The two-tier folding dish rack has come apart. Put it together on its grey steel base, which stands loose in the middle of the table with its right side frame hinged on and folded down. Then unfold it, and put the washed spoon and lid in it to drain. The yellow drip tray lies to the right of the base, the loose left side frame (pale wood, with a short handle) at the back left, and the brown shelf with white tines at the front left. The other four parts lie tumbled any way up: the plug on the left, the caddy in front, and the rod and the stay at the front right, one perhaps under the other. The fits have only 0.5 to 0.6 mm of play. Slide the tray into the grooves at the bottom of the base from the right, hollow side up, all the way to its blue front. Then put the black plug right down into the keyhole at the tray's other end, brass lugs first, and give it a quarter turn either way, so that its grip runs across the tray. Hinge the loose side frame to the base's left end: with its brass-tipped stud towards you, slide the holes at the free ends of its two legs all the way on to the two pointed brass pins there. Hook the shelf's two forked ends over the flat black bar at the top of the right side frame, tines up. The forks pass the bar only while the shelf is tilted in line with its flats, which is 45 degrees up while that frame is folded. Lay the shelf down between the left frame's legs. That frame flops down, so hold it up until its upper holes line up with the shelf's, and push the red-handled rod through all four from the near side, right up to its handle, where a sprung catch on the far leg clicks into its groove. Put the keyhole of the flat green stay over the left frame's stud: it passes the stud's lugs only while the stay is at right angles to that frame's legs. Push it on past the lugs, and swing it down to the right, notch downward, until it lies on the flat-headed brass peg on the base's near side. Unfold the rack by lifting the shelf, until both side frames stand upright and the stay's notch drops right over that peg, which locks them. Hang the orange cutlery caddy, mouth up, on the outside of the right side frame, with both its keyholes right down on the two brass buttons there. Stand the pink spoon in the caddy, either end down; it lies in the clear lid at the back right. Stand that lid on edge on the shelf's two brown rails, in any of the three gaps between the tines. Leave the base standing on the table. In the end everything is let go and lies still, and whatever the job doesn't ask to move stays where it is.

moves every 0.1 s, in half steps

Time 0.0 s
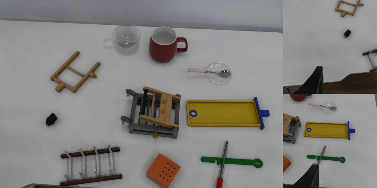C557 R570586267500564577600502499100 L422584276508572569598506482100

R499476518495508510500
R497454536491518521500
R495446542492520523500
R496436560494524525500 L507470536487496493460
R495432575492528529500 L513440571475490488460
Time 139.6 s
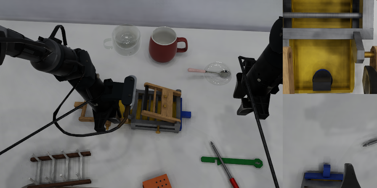C557 R557635330492600498494498400039 L485660330526596494487498401007

L501500508
L501500508
L501500508
L501500508
L501500508
L501500508
L501500508
L501500508
L501500508504498500514
L501500508504498500514
L500500504502500500509
L495504482496510500500
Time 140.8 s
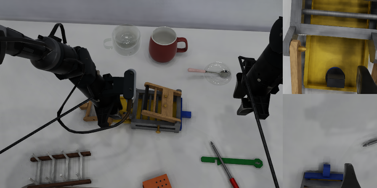C557 R557635330492600498494498400039 L485659335527596500494502400020

L494506476496512502500
L494506478496512502500
L494506478492510503500
L495506480490510501500
L495506488492508501500
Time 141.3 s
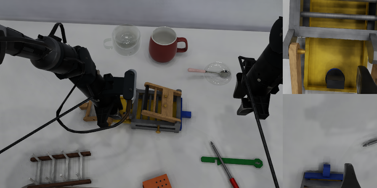C557 R557635330492600498494498400039 L486659335528596499491502400020

L496506496494506502500
L496508498494504502500
L496506502494504502500
L495506508
L495506510
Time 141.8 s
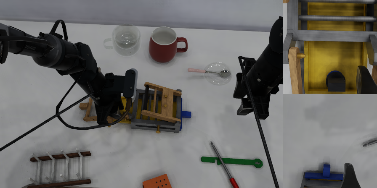C557 R557635330492600498494498400039 L486659335528596495488499401020

L495506508
L495504508
L495504508
L495504508
L495504508
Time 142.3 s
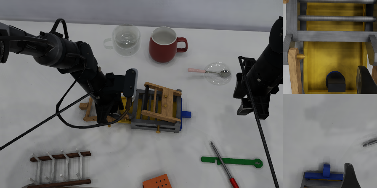C557 R557635330492600498494498400039 L486659335527596494487498401020

L495506508
L495504508
L495504508
L496504506
L496504506
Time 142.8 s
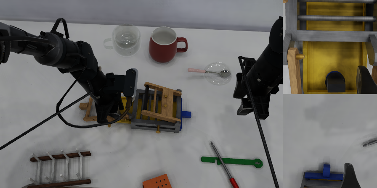C557 R557635330492600498494498400039 L486659335527596494488497401020

L496502506
L496502506
L496500506
L498500506
L498500506
L498500506
L498500506
L498500504
L498500504
L498500504
L498500504
L498500504
L498500504
L498500504
hold
L498502496502502502500
L497502490504504504500
L485476491500498504500
L473446492496494502500
L477438488492494501500
R472502494500498502540 L483444485486488499514
